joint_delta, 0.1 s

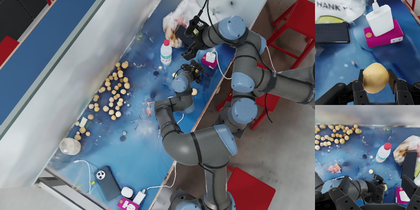R joints -72 -53 -113 -77 82 14, 371 -336 416, 47 0 -88, 2 -100 1, 87. L joints -135 -128 -102 -9 61 51, 327 -413 56, -2 -66 -75, -97 20 -15, 42. Camera 199 181 1413, 15 -22 -96, -86 -51 -2

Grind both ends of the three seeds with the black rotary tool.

L508507490507510511459
